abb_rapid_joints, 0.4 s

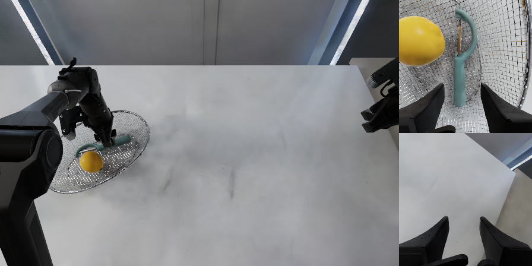R joints -14 85 -72 17 53 -57, 375 -354 246, 56 6 -83, 48 -83 27, 46. L joints -2 121 -91 -3 62 -114, 422 301 63, 1 1 -100, 92 38 1, 53. Camera -22 32 714, 57 1 -82, 1 -100 0
T_ROB_R: MoveAbsJ [-14.0,84.6,-72.2,16.9,52.5,-57.1], vmax, fine, tool0;
T_ROB_R: g_MoveTo 45.6;
T_ROB_L: MoveAbsJ [-2.5,121.4,-90.7,-2.8,62.3,-114.0], vmax, fine, tool0;
T_ROB_L: g_MoveTo 53.5;

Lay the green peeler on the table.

T_ROB_R: MoveAbsJ [-14.1,85.0,-72.8,15.9,53.2,-55.8], vmax, fine, tool0;
T_ROB_R: g_MoveTo 46.1;
T_ROB_L: MoveAbsJ [-2.7,120.8,-90.5,-2.7,63.0,-113.9], vmax, fine, tool0;
T_ROB_L: g_MoveTo 54.0;
